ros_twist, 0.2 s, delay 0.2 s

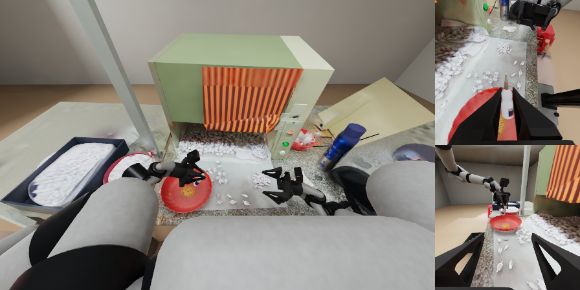R 364 -135 175, 17 98 8, 98 -18 1, 89. L 394 121 174, 16 -80 -58, -98 -22 3, 20. Base. Camera 64 58 699, 70 0 -72, 0 -100 0

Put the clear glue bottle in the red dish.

right_twist: {linear: {x: -0.003, y: -0.003, z: -0.003}, angular: {x: 0.00, y: 0.02, z: -0.01}}
right_gripper: {position: 0.090}
left_twist: {linear: {x: 0.018, y: 0.113, z: -0.090}, angular: {x: 0.79, y: 0.14, z: 0.02}}
left_gripper: {position: 0.010}
cmd_vel: {linear: {x: 0.000, y: 0.000}, angular: {z: 0.00}}
